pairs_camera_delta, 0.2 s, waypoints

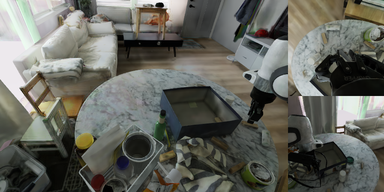R 468 94 621, 12 77 63, -52 59 -62, 46. Camera 585, 5 -78 -63

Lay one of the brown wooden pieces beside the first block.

position x=-35 y=+15 z=-36 rotation rx=+4.5 ry=+2.2 rz=+1.7 grip=+1
